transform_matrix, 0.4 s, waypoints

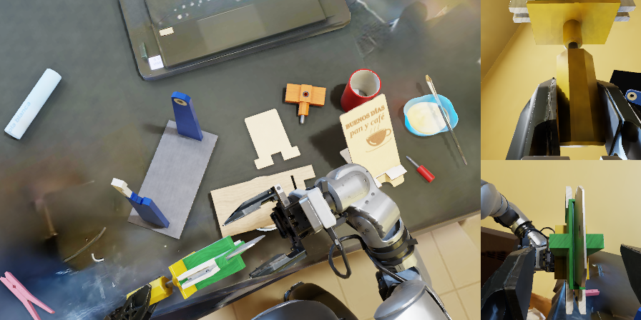R 183 -19 290, -3 97 23, 98 -1 20, 66. L 202 111 239, 39 -78 50, 16 -47 -87, 26. Camera 96 35 979, 26 -15 -95, -49 -87 0
right matrix: -0.199 0.979 -0.034 0.183 -0.233 -0.014 0.972 -0.019 0.952 0.202 0.231 0.290; gripper: 0.066
left matrix: -0.909 0.161 0.385 0.202 -0.414 -0.473 -0.778 0.111 0.057 -0.866 0.496 0.239; gripper: 0.026

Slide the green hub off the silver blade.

right matrix: -0.199 0.980 -0.033 0.182 -0.228 -0.014 0.973 0.010 0.953 0.201 0.227 0.293; gripper: 0.067
left matrix: -0.909 0.160 0.385 0.202 -0.413 -0.474 -0.778 0.111 0.057 -0.866 0.497 0.239; gripper: 0.000
